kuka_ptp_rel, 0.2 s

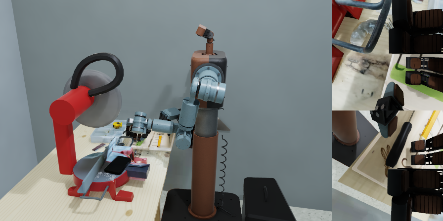R joints 93 -76 9 86 -96 -46 -75, 240 -60 38, -1 6 -100, -98 -19 0, 47, tips -74 -71 110, -82 -128 117, -59 -139 115, -14 -81 62, 6 -92 53. L joints -101 -100 -95 89 -42 -80 -94, 390 123 42, -9 50 -86, 65 -63 -43, 21, tips -72 82 101, -70 110 106, -48 123 106, -12 83 62, 8 92 53. Camera -7 1768 850, 13 -93 -34, -99 -14 0

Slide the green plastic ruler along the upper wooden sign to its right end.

R: PTP_REL {A1 0.15, A2 0.13, A3 0.03, A4 0.18, A5 0.20, A6 0.36, A7 -0.07}
R: GRIP(46.4)
L: PTP_REL {A1 0.09, A2 0.07, A3 -0.05, A4 -0.19, A5 -0.12, A6 0.15, A7 0.24}
L: GRIP(22.0)
